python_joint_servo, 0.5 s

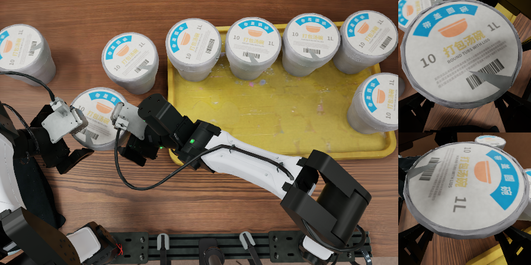R joints 55 106 68 0 -13 -9, 263 187 143, 26 76 -60, 94 -33 -1, 93. L joints 33 82 58 -66 37 91, 249 296 155, 35 -49 -80, -84 -54 -3, 94. Camera 19 16 897, 30 1 -95, -1 -100 -1
right.servo_j([0.960, 1.851, 1.180, -0.003, -0.231, -0.165])
right.gripper.move(0.093)
left.servo_j([0.570, 1.427, 1.020, -1.152, 0.639, 1.596])
left.gripper.move(0.094)

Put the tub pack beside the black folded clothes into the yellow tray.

right.servo_j([0.882, 1.586, 0.958, -0.059, -0.220, -0.141])
left.servo_j([0.263, 1.355, 0.948, -1.024, 0.777, 1.383])
left.gripper.move(0.093)
